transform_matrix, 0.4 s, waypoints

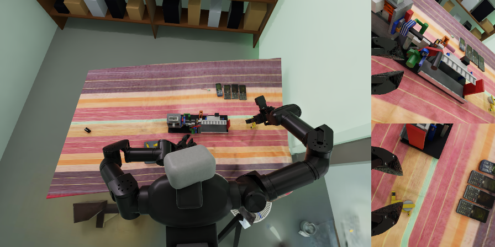R 433 -452 115, 26 9 -96, 31 -95 0, 56. L 334 -28 91, 63 -39 -67, -76 -50 -42, 22. Camera 66 0 1286, 30 0 -96, -5 -100 -2
right matrix: 0.913 0.312 0.262 0.433 0.300 -0.950 0.087 -0.452 0.276 -0.001 -0.961 0.115; gripper: 0.056
left matrix: 0.168 -0.758 0.630 0.334 -0.775 -0.496 -0.391 -0.028 0.609 -0.423 -0.671 0.091; gripper: 0.022

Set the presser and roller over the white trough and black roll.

right matrix: 0.957 0.127 0.259 0.429 0.125 -0.992 0.024 -0.508 0.260 0.009 -0.965 0.105; gripper: 0.057
left matrix: 0.166 -0.759 0.630 0.334 -0.775 -0.495 -0.392 -0.028 0.610 -0.423 -0.670 0.092
